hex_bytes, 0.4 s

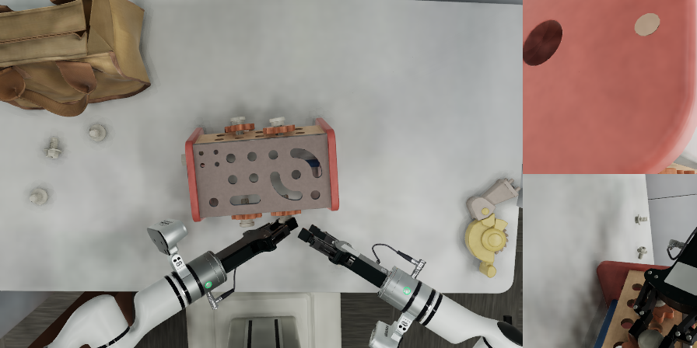R 86 724 -199, -82 37 44, -34 -93 15, 61. L 39 740 -185, 80 47 37, 46 -88 14, 28. Camera 858, 0 99 -13, 100 0 0

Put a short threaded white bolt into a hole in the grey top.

87E71471C87A6A8B550327987E87288188078075D6
